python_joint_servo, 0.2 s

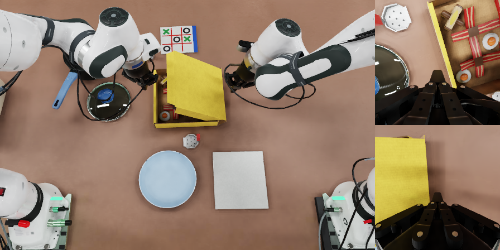R joints -3 23 40 -135 -3 163 37, 408 -141 72, 0 28 -96, 0 -96 -28, 0. L joints -8 12 -34 -134 7 146 -30, 396 178 122, 0 -7 -100, -26 -96 6, 0. Camera -108 16 1032, 36 1 -93, 0 -100 -1
right.servo_j([-0.044, 0.409, 0.705, -2.355, -0.055, 2.842, 0.654])
right.gripper.move(0.000)
left.servo_j([-0.134, 0.203, -0.585, -2.344, 0.114, 2.553, -0.528])
left.gripper.move(0.000)

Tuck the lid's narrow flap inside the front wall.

right.servo_j([0.071, 0.535, 0.586, -2.316, -0.118, 2.932, 0.653])
left.servo_j([-0.172, 0.213, -0.614, -2.206, 0.242, 2.302, -0.309])
